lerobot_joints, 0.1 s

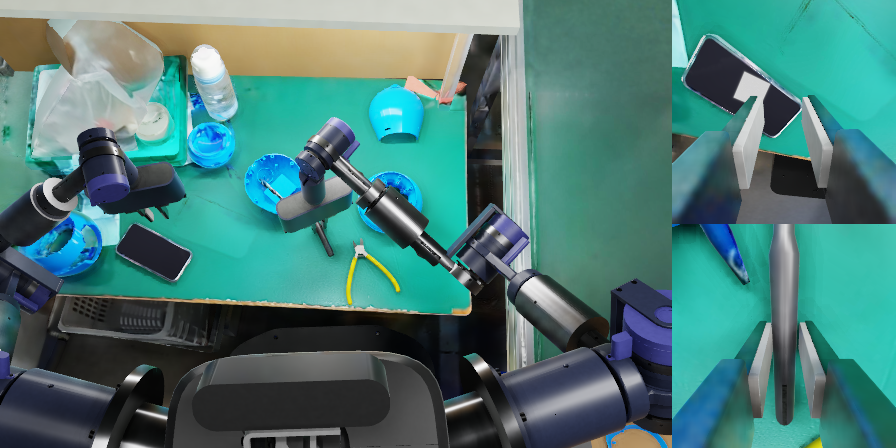R joints 142 -100 -120 -61 20 109 27, 403 1 19, -1 0 -100, 39 -92 0, 16. L joints 48 63 -51 -113 -56 121 -82, 397 326 144, -1 -1 -100, 17 -99 0, 24. Camera -43 -41 1267, 34 0 -94, -4 -100 -1
{"right_j1.pos": 141.8, "right_j2.pos": -99.9, "right_j3.pos": -120.3, "right_j4.pos": -60.8, "right_j5.pos": 20.4, "right_j6.pos": 108.9, "right_j7.pos": 26.5, "right_grip.pos": 18, "left_j1.pos": 47.8, "left_j2.pos": 62.6, "left_j3.pos": -51.3, "left_j4.pos": -113.1, "left_j5.pos": -56.3, "left_j6.pos": 121.0, "left_j7.pos": -82.0, "left_grip.pos": 26}

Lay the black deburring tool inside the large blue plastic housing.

{"right_j1.pos": 142.2, "right_j2.pos": -99.6, "right_j3.pos": -120.3, "right_j4.pos": -62.4, "right_j5.pos": 20.9, "right_j6.pos": 110.1, "right_j7.pos": 25.7, "right_grip.pos": 0, "left_j1.pos": 47.8, "left_j2.pos": 62.6, "left_j3.pos": -51.3, "left_j4.pos": -113.1, "left_j5.pos": -56.3, "left_j6.pos": 121.0, "left_j7.pos": -82.0, "left_grip.pos": 26}
